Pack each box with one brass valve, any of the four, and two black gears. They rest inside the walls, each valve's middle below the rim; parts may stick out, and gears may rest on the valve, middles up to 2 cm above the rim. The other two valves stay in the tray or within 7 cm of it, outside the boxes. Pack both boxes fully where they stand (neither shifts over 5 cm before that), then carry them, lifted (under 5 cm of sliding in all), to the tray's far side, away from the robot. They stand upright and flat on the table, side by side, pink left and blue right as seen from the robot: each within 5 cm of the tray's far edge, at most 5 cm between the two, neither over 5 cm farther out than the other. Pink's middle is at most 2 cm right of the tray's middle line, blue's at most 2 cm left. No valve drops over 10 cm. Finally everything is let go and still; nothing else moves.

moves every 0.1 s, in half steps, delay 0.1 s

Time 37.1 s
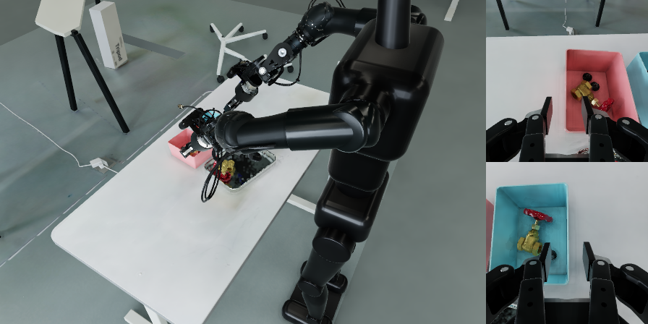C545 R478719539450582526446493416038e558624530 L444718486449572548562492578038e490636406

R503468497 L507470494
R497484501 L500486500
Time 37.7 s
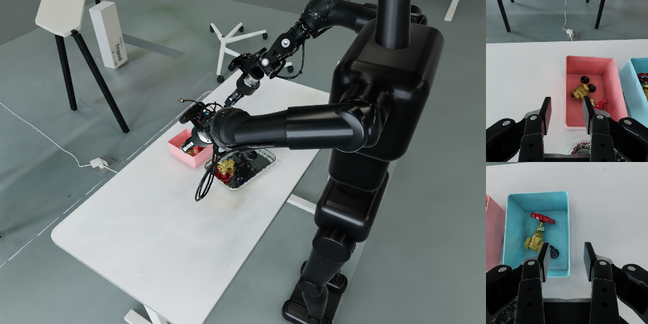C545 R479713539449582526446493416040e559620533 L445713485449572548562491578039e489631403

hold
hold
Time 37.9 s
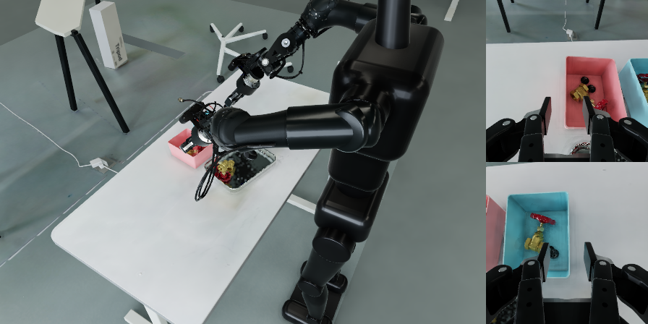C545 R479713539449582526446493416040e559620533 L445713485449571548562491578039e489631403

hold
hold
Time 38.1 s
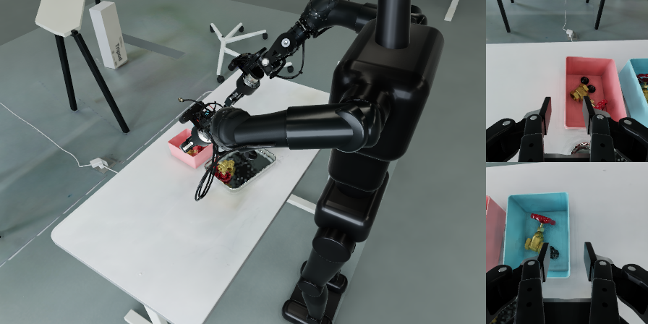C545 R479713539449582526446492416040e559620533 L445713485449571548562491578039e489631403

hold
hold
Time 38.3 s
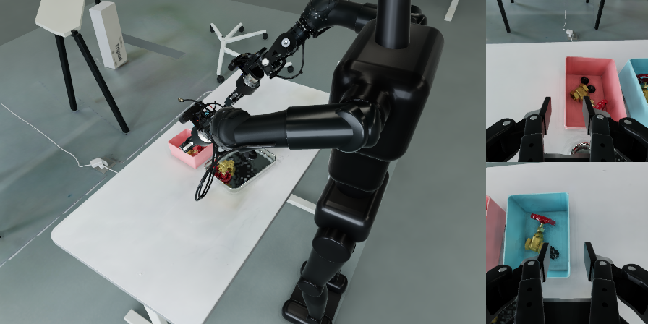C545 R479713539449582526446492416040e559619533 L445713485449571548562491578039e489631403

hold
hold
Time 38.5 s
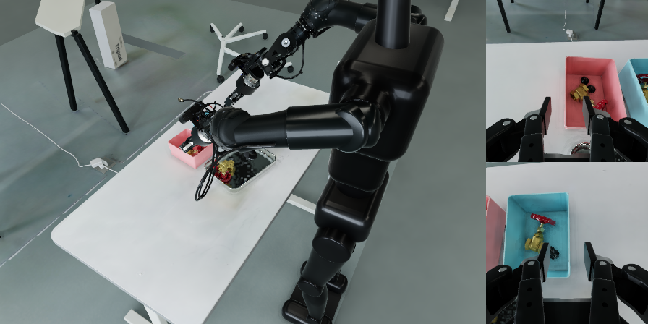C545 R479713539449582526446492416040e559619533 L445713485449571548562491578039e489631403

done
